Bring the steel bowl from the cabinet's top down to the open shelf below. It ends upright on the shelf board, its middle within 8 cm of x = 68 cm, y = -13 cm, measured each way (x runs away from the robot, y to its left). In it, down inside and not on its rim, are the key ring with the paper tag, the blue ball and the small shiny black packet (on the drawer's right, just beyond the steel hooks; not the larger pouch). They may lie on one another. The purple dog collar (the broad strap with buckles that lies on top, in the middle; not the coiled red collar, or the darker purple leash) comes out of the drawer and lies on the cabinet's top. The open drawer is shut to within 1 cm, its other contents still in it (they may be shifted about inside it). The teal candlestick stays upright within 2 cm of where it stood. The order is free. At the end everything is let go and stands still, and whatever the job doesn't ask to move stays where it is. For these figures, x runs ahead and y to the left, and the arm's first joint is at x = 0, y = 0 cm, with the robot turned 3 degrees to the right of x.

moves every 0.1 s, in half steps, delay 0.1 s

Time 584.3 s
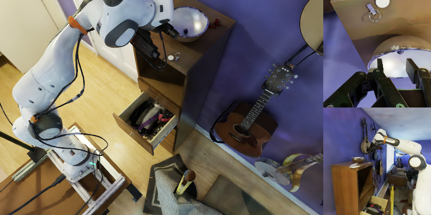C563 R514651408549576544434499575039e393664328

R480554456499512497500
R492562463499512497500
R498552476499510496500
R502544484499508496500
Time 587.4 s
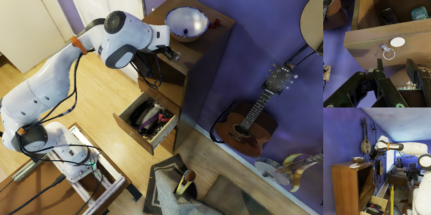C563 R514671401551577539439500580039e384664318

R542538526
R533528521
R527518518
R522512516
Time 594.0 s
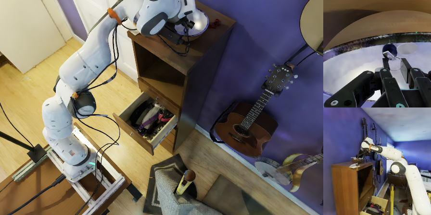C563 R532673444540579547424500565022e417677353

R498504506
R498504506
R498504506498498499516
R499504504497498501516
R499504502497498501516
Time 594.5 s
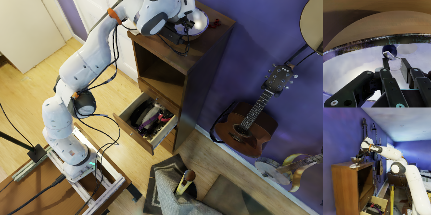C563 R532673445540578548423500564026e417677354

R501502498497500501509
R503502491
R504502489
R504502489
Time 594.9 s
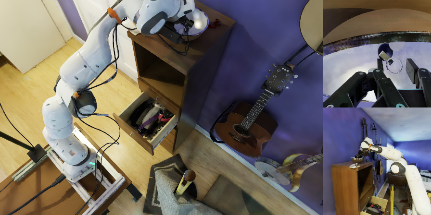C563 R531673446540578548423500564038e417677354

R504502489
R504502489
R504502489
R504502489
R499474474504508501500
R494446459509518503500
R487412438517530506500
R478378420521540506500
R473380409522544510500
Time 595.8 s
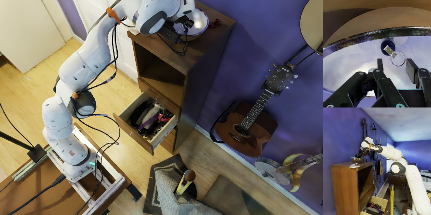C563 R531669444542577548428496569038e417676353

R471398404519546513500
R479438405512550519500
R486472410507552522500
R493492414504552525500
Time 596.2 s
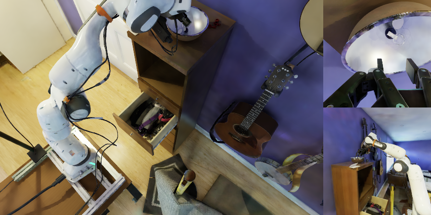C563 R529657434546575547444484581038e414673349

R495500421504550525500
R494496436502540518500
R494490440503536516500
R493488442502534513500
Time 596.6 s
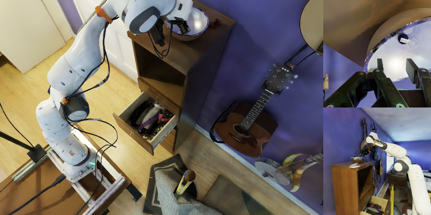C563 R529659426546579540464476590038e414673348

R493486444502532513500
R494486447500530511500
R495484456500522506500
R498484459498522506500
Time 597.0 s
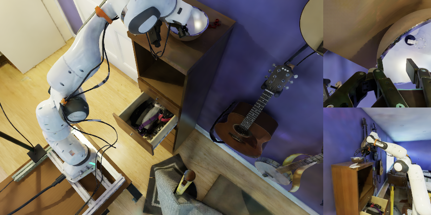C563 R528660422544582536476472593038e414673347

R498486459498522506500
R499486457498522506500
R499486455500524506500
R501484458499520504500
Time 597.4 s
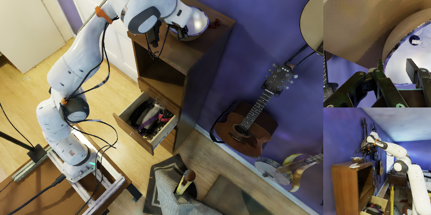C563 R528661420544583534483471594038e414673347

R500482464497516501500
R499480468497512501500
R499480472498510499500
R499480472498510499500
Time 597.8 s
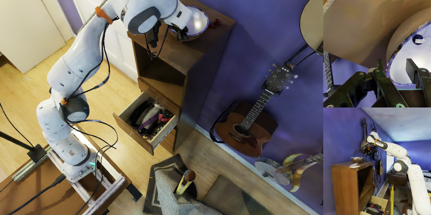C563 R528661418543584532487470595038e414673347

R501482473498510499500
R500484477498508499500
R499488485
R500494494
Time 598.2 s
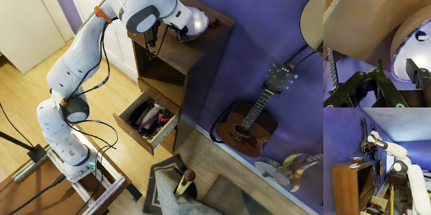C563 R528659415544584531491471595038e415673347

hold
hold
R502504501
hold
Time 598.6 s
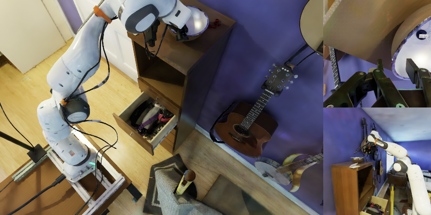C563 R528659415545584530491471595038e415673347

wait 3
R506514506
R515526512
R514528514
R519534518501500498500
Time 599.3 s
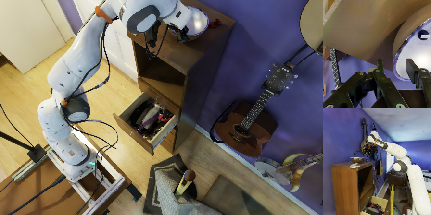C563 R529660415545585529492471595038e415673348

R517534519
R514532520
R508528518
R506524517503500499500
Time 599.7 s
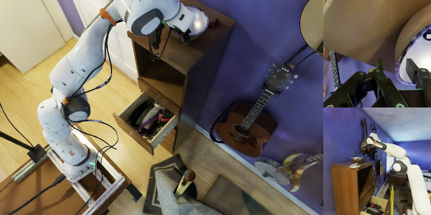C563 R533665416545585529492472596038e415674348

R505520517
R503520516
R503520516
R503520516
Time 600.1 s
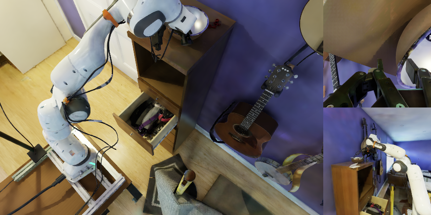C563 R534667417545584529492472596038e415674348

R500514513
R498510512
R496506511503500497462
R494504511503500497462
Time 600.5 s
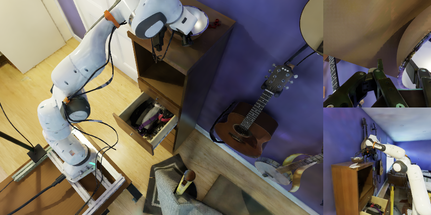C563 R535669418545584529493472596037e415674348

R492506510503500499465
R489506507503500499475
R489504502502500501485
R490504498502500501490
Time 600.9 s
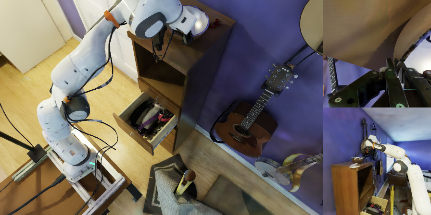C563 R535669419547583529493471595010e414673348

R492504499501498503490
R494504500499498502490
R497502501
hold
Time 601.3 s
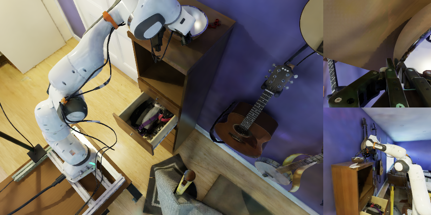C563 R534669419547583530493470595010e413672347

hold
hold
hold
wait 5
R504502501
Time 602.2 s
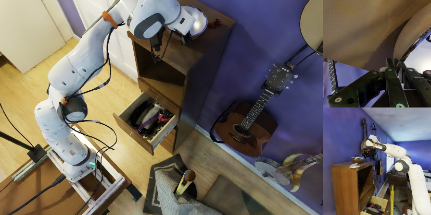C563 R534669419546584530492470595010e413672347

R504502501
R506502500
R506504500
R494480487
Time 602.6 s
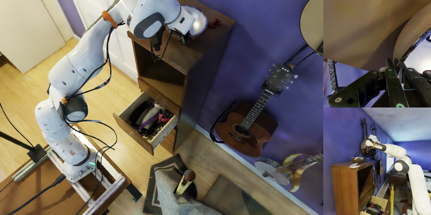C563 R533669419546584529492471595010e413672347

R483456477
R461436454
R447420436
R437428422504502495490
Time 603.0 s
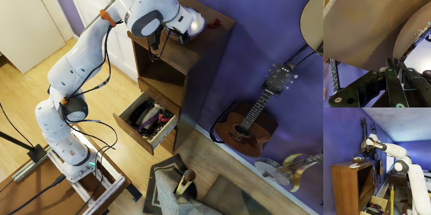C563 R530667417544585528492473596010e412672346

R428442412505502493490
R420462411506502496490
R432480437507500498490
R429488442508500496490
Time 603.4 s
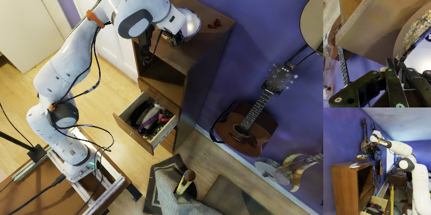C563 R523659405545585526493474596010e405668339

R429494442508500496490
R426494435508500495490
R436492447508502495490
R433490444511502493490
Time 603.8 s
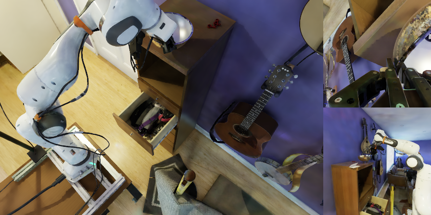C563 R513659396543586526492475596010e395665329

R430490441511502493490
R426492435511504493490
R439492446511504493490
R436490443511504493490
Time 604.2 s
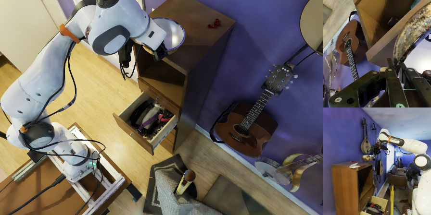C563 R505659388543586527491475596010e388664320

R433492439509504493490
R429494432509506493490
R440494442509506493490
R435494438508506495490
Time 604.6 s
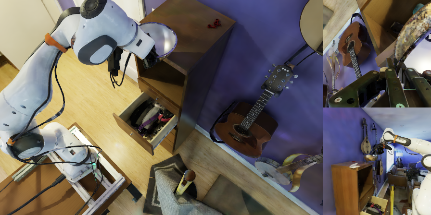C563 R497658380544586528491474596010e380664312

R432496435506506494490
R428498429506506494490
R440498442506506494490
R439508439506506494490
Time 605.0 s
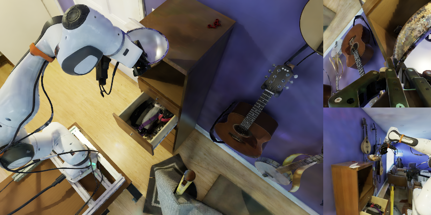C563 R488658371544585528491473596010e372667304

R440520438506506494490
R440528438506506496490
R448550445506504496490
R455568454506504494490
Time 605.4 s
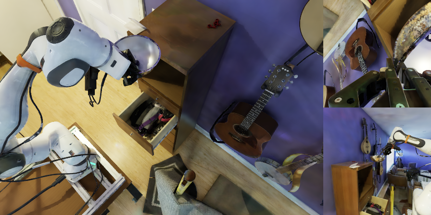C563 R480662362543586528492473596010e364671297

R466576464506504494490
R482586479507504492490
R493590489508504490490
R501594496509504488490
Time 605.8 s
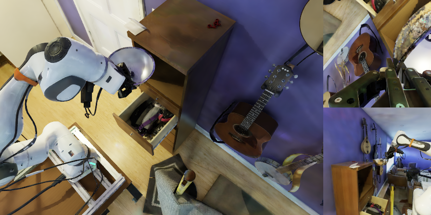C563 R476672358542587527492473596010e357675291

R503574499509504488490
R506574502508504490490
R508574503508504490490
R511582504508504490490
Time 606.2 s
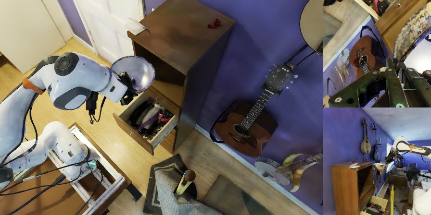C563 R476686358542587527492474596010e352679288

R509564503510504489490
R514566509510504489490
R518568515510504489490
R523576519510504491490
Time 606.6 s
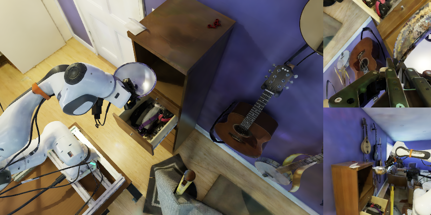C563 R477697359542587527491474596010e350680287

R522560516510506491490
R527558525510506491490
R535556532510506491490
R543562541510506491490
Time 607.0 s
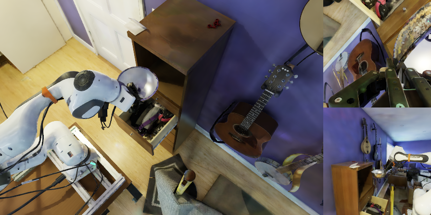C563 R479709362543586528491474596010e350680287

R539548533507506492490
R544546542507506492490
R549542548507506492490
R556546557509506493490
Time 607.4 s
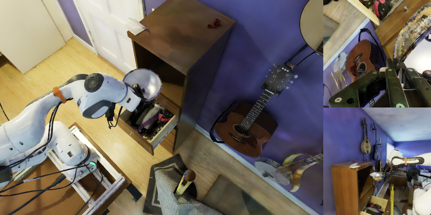C563 R484718367543586527491474596010e353677290

R546534549508506495490
R550536555508506495490
R553534560508504495490
R556536567511504493490
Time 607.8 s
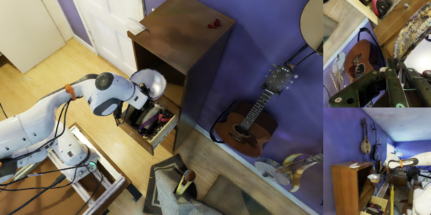C563 R491727374544586527491475596010e361672296

R547528558511504493490
R550528561510506495490
R554528562510506495490
R560530569510506495490
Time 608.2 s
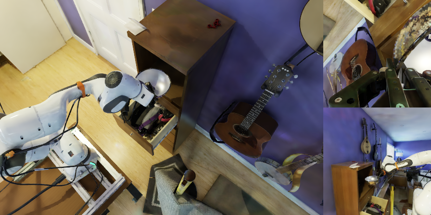C563 R496734381544586526491475596010e368668301

R553520560512506496490
R556524563512506496490
R556524567512506496490
R561528573512506496490
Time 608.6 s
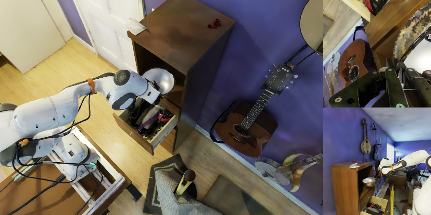C563 R502741387544586526491476597010e376665309

R551520563512506496490
R554526562512506496490
R554530562512506496490
R553532560512506496490
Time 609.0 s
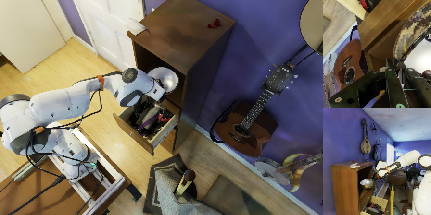C563 R509750396544586526491476597010e386664318

R549534554512504496490
R543532545512504496490
R538524537511504493490
R530510528509502493490
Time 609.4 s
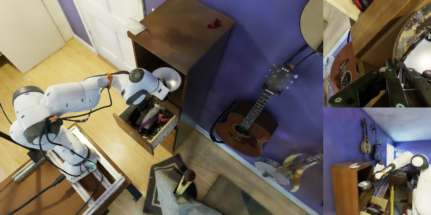C563 R513758401544586526492475596010e393664325

R524502522509502493490
R519496518511502493490
R517492517511502493490
R516494514511502493490
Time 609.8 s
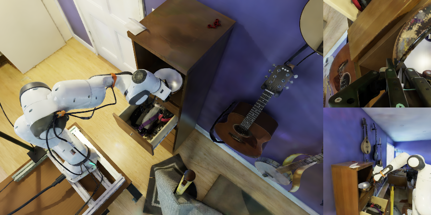C563 R515762403544586526492475596010e396665330

R514498514508502495490
R512502513508502495490
R510506512508502496490
R509506510508502496490
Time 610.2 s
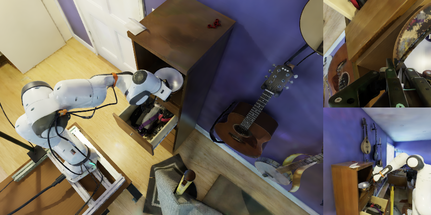C563 R516763404545585527492473596010e397665331

R507504509506500496490
R506502506505500498490
R504502506
R504502506
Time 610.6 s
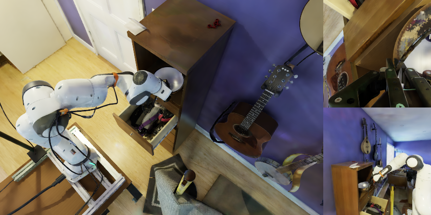C563 R517763405545585528492473596010e398665331

R504502506
R504502506
R503500503
hold
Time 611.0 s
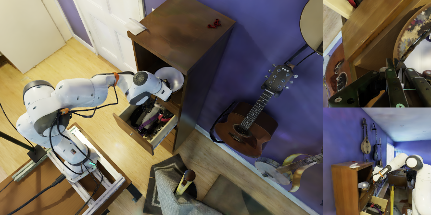C563 R517763405546584529492471595010e398665332

hold
hold
hold
R499500497501500498528
